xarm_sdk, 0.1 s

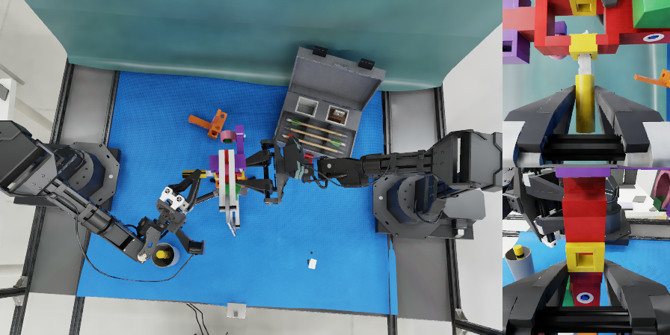R -1 16 228, -13 99 -8, 99 13 0, 30. L -17 107 249, 85 -52 3, 4 2 -100, 17. Camera -195 -21 1047, 25 1 -97, 8 -100 1
right.set_servo_cartesian([-1.1, 16.2, 228.0, -176.6, -85.3, 94.0])
right.set_gripper_position(383)
left.set_servo_cartesian([-16.5, 107.0, 249.4, -88.3, 2.1, -121.2])
left.set_gripper_position(216)

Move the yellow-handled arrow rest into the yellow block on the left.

right.set_servo_cartesian([-1.1, 16.3, 228.0, -176.6, -85.3, 94.0])
right.set_gripper_position(0)
left.set_servo_cartesian([-14.1, 98.5, 249.4, -88.3, 2.0, -121.1])
left.set_gripper_position(0)
